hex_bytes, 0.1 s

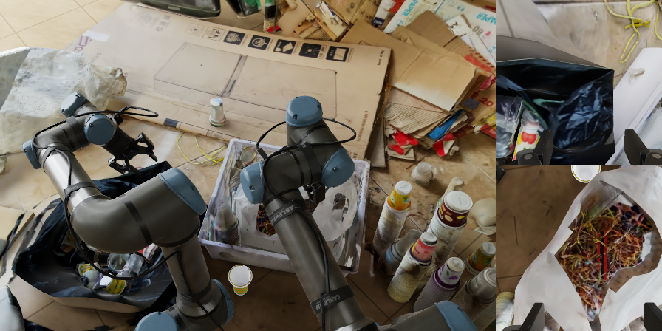R 139 1021 707, 6 100 4, -52 0 85, 88. L -319 1190 920, 51 86 0, 78 -47 41, 68. Camera 1419, 0 79 61, 100 0 0

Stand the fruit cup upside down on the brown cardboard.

8008008008008008000077396DF7D48047836C7390
